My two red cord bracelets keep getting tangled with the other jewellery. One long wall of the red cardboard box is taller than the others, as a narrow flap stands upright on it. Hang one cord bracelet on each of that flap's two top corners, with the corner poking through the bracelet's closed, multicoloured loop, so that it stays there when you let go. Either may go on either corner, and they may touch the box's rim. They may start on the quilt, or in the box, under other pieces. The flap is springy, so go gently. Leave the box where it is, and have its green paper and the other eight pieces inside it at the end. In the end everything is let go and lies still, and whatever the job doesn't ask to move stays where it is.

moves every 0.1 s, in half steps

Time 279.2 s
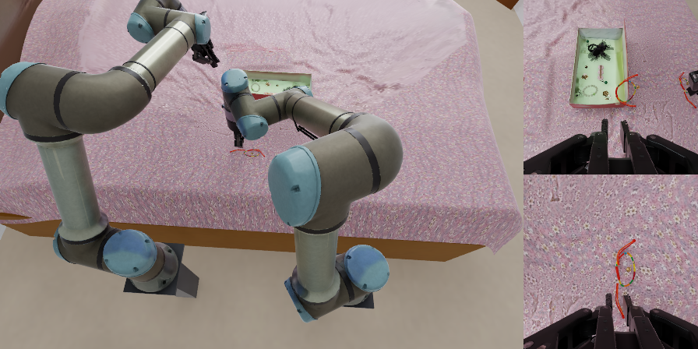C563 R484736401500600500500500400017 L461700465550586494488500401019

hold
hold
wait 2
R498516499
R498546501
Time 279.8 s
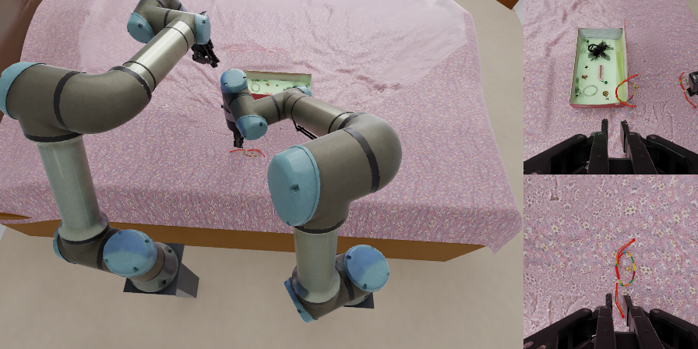C563 R483737401500600500500500400017 L461700465550586494488500401019

R496558501500498500500
R498540499
R499512498
hold
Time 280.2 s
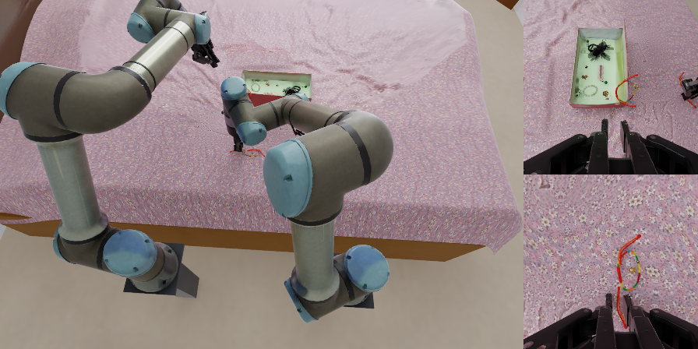C563 R483744401500600500501500400017 L461700465550586494488500401019

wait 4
R500500500500502500500
R500502500
R500504500
hold
R500504500
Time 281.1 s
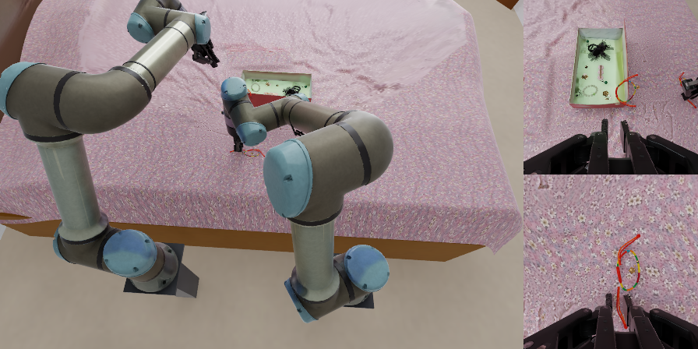C563 R483744401500600500500500400017 L461700465550586494488500401019

R500506500
R500508500
R500500500
R500500500
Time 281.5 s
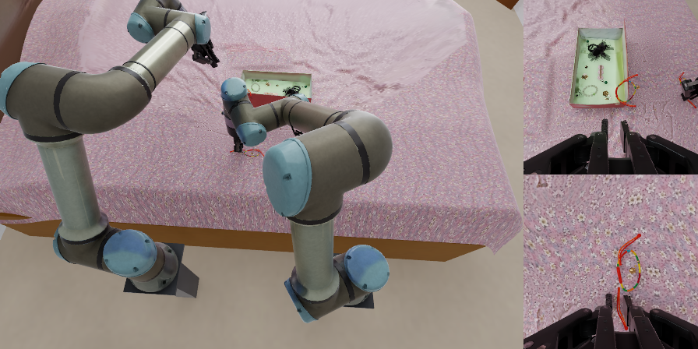C563 R483744401500600499500499400017 L461700465550586494488500401019

hold
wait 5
R499502502
R500504500
R500506500
